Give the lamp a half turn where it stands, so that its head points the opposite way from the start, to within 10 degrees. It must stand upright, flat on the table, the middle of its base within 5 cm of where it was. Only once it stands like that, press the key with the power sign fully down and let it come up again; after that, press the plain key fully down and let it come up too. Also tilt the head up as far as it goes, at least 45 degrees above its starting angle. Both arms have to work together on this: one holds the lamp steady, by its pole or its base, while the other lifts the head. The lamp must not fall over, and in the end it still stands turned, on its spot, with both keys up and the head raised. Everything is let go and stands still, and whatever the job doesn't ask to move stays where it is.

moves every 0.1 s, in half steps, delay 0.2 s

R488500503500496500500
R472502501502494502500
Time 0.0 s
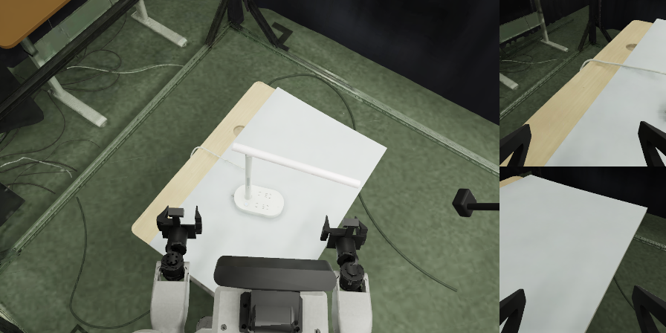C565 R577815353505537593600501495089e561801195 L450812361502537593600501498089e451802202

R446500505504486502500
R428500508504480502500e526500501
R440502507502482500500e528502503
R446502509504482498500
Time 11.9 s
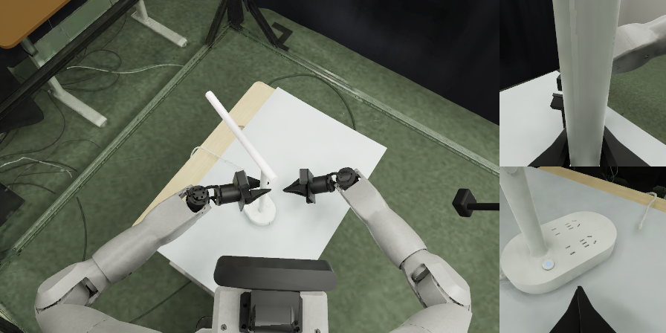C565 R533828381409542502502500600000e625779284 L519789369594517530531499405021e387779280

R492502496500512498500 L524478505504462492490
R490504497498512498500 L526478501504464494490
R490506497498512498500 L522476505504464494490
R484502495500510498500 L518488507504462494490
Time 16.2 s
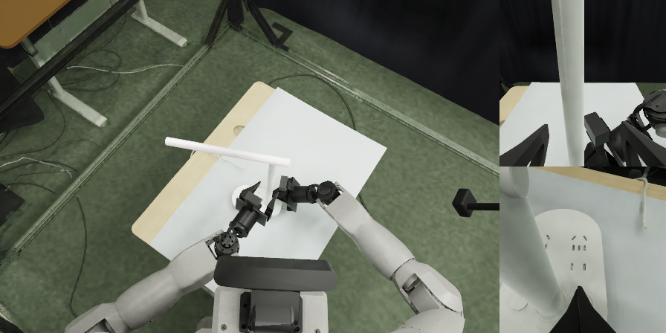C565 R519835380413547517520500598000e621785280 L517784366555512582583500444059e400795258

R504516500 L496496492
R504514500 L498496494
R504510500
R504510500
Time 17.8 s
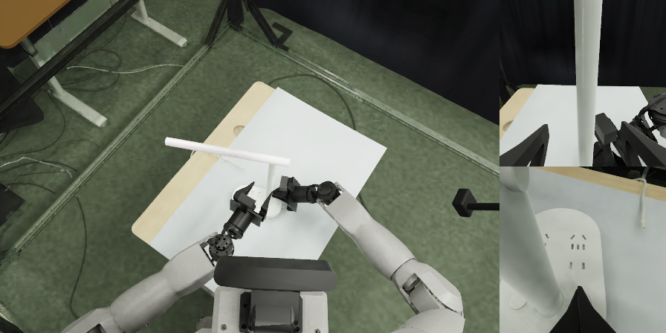C565 R520835380414547518520499598000e622784279 L512782365553508584585499447059e397793255

R527474481 L446490509512494495493
R510482467500504502500 L449492515512494495482e481488481
R500482462 L443486525516494491482
R492482458498500504500 L451494522512494493490
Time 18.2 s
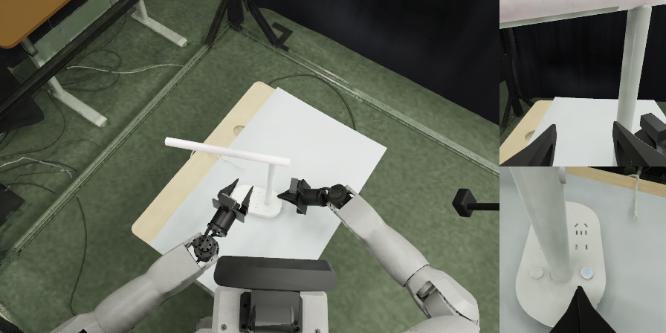C565 R529831377416549522524498597000e630781273 L499777367550496587587501450039e389788250

R480490467498502504500 L453494530512492495483
R467492474 L450486541514492493483
R465490476 L456484538514494493490
R463488482 L464492542512494495492
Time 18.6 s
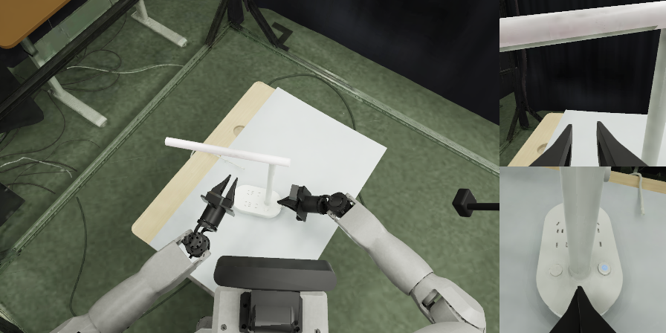C565 R527831371416548524527499596000e632781269 L490775372546487588589500454015e388787249

R468488492e484516497 L470488542512496493492e516512509
R472488495e484516497 L472488541510496494500
R474488493 L479490529506496496500
R480488497 L489494523506496496500
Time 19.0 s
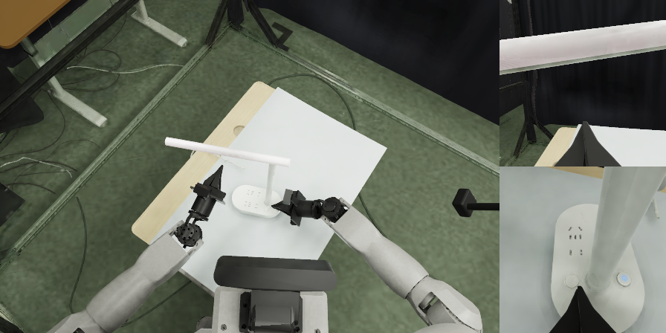C565 R522832368416549524526499596000e630783268 L482773380542478588591501458000e388787250

R484488499 L489492523506498496500
R488488499 L491496524504498496500
R488486501 L493494518504498498500
R490486500 L493492516
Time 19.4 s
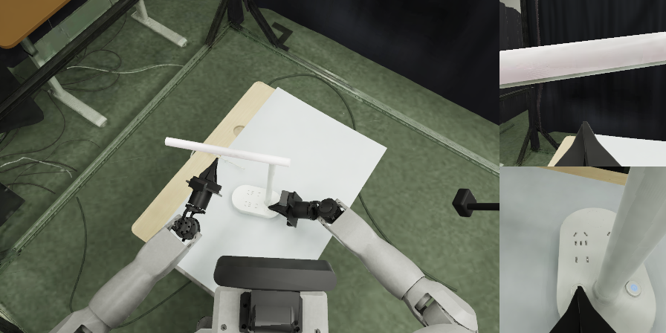C565 R519832367415548523526499597000e628784268 L479772384539474588591500459000e390789252

R490486500 L495494512504498498500
R490488500 L495496514
R490490500 L495496516504498498500
R488490501 L495494514
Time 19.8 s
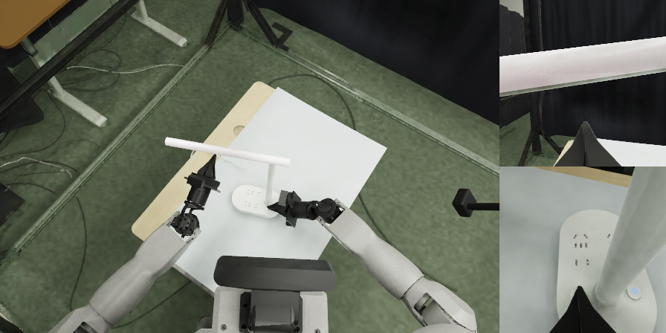C565 R519832367415548523526499596000e628785268 L478771387538472588592500461000e391789254

R490488499 L498496508
R492486500 L500496504
R494486500
R494486500
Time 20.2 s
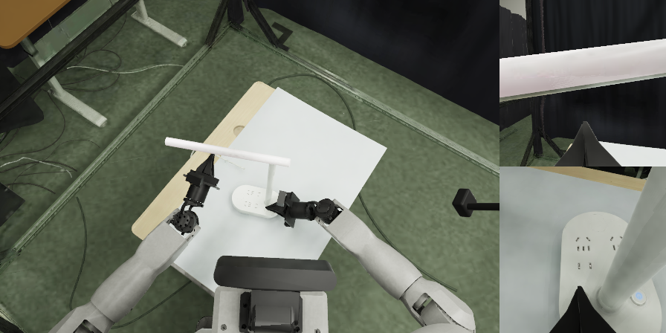C565 R518832367415548523526499597000e627785268 L477771389537471588592500461000e391790255

R494486500
R496490502
R498494500
R498496500
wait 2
R498506500
R496512502
R496514504
R496516504
R500520502
R500520500
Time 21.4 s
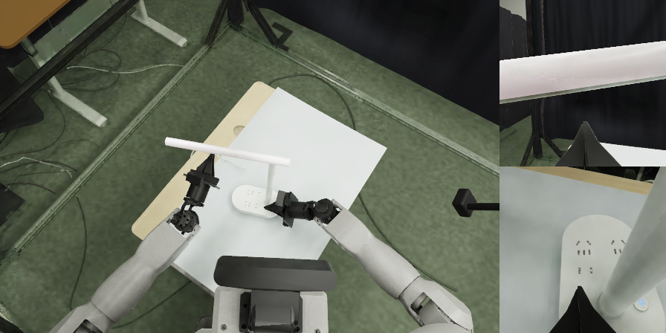C565 R516833367415547523526500597000e626786268 L477770389537470588592500461000e392790255

R502516500
R504514500
R504518500
R506520500
